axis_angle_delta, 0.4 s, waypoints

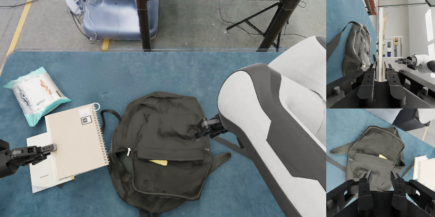R 413 -125 279, -11 42 -90, -26 87 43, 40. L 389 329 173, 36 -93 -10, 0 -10 99, 15. Camera 242 -20 847, 39 2 -92, 2 -100 -1

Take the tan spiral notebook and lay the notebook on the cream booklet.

right position: -0.2 -1.4 -0.7; rotation: -0.94 0.04 0.35 1.5; gripper: 4.0
left position: -1.7 12.6 -2.1; rotation: 0.83 0.54 -0.16 9.8; gripper: 0.0
